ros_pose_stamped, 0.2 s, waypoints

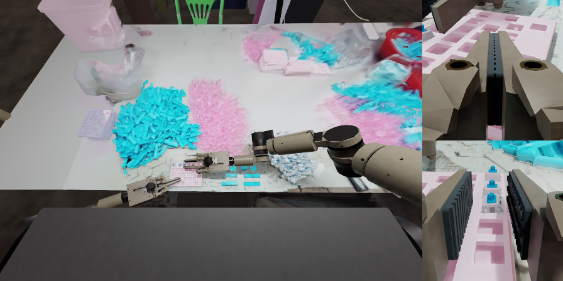R 336 108 29, -1 98 -17, 100 2 1, 20. L 269 148 24, 36 -91 -20, -93 -37 0, 0. Base. Head 0 66. Camera 172 1 640, 41 0 -91, 0 -100 -1
right_pose: {position: {x: 0.3359, y: 0.1078, z: 0.0292}, orientation: {x: -0.534, y: -0.549, z: -0.454, w: 0.455}}
right_gripper: {position: 0.0200}
left_pose: {position: {x: 0.2691, y: 0.1475, z: 0.0239}, orientation: {x: 0.642, y: -0.436, z: 0.521, w: 0.356}}
left_gripper: {position: 0.0000}
base: {forward: 0.0000, left: 0.0000, turn_left: 0.000}
head: {pan: -0.001, tilt: 1.150}

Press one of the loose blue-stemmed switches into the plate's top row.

right_pose: {position: {x: 0.3366, y: 0.1139, z: 0.0359}, orientation: {x: -0.538, y: -0.550, z: -0.450, w: 0.453}}
right_gripper: {position: 0.0195}
left_pose: {position: {x: 0.2689, y: 0.1475, z: 0.0239}, orientation: {x: 0.642, y: -0.436, z: 0.520, w: 0.357}}
base: {forward: 0.0001, left: 0.0000, turn_left: 0.000}
head: {pan: 0.000, tilt: 1.151}
